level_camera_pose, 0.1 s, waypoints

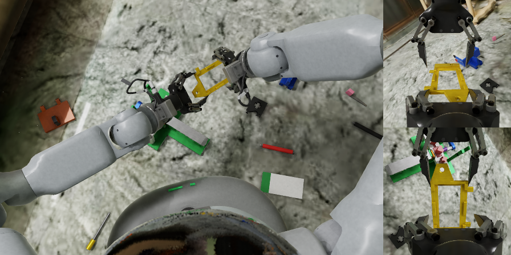R 85 952 403, -29 92 26, -48 -37 80, 89. L 27 962 369, 58 55 60, 48 37 -80, 76. Camera 1261, 0 97 24, 100 0 0
R521738351471592526452463580089 L507740342558555560548537420076

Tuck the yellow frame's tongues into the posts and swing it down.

R523733349472592526452463580089 L507741342558555560547537420035
